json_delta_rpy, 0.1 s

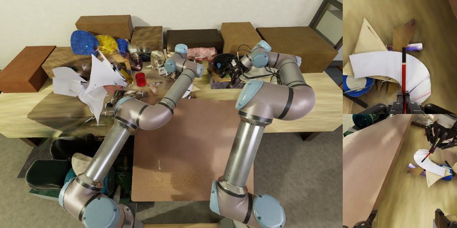R 762 -309 161, 0 55 -84, 97 22 14, 88. L 840 -20 65, 1 2 -100, -90 44 0, 5. Camera -108 36 922, 63 1 -78, -1 -100 -2

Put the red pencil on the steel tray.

{"left": {"grip": 0.00}}
